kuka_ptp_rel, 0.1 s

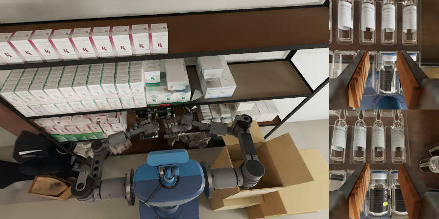R joints -8 81 -78 55 76 66, 458 -128 79, 49 2 -87, 12 -99 4, 25. L joints 5 92 -71 -68 81 -77, 456 93 80, 32 -3 -95, 4 -100 5, 23. Camera -175 25 1278, 56 -4 -83, -9 -100 -1

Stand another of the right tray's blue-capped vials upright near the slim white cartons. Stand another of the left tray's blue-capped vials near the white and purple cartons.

R: PTP_REL {A1 0.02, A2 0.45, A3 1.00, A4 0.70, A5 -0.13, A6 -0.80}
R: GRIP(23.0)
L: PTP_REL {A1 -0.34, A2 0.85, A3 1.80, A4 -1.53, A5 -0.04, A6 0.92}
L: GRIP(22.3)
